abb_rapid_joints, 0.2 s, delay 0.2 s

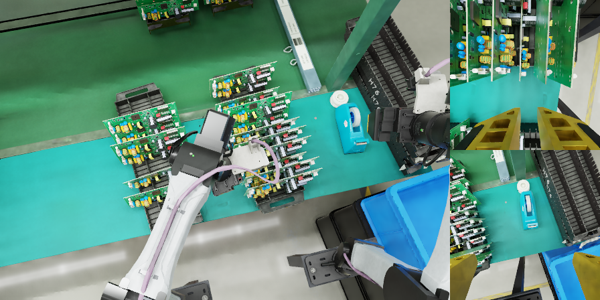R joints -26 76 98 -84 -6 -11, 251 -335 309, 46 -10 -88, -23 -97 0, 94. L joints -33 92 82 -65 16 49, 265 9 172, 7 -36 -93, -99 -11 -3, 15. Camera 80 71 939, 30 -7 -95, -23 -97 0
T_ROB_R: MoveAbsJ [-25.9,76.0,97.5,-83.9,-6.0,-11.3], vmax, fine, tool0;
T_ROB_R: g_MoveTo 94.4;
T_ROB_L: MoveAbsJ [-32.7,92.2,82.0,-64.7,15.6,49.1], vmax, fine, tool0;
T_ROB_L: g_MoveTo 15.4;

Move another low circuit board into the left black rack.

T_ROB_L: MoveAbsJ [-26.3,91.7,69.7,-51.0,24.0,57.1], vmax, fine, tool0;
T_ROB_L: g_MoveTo 16.2;
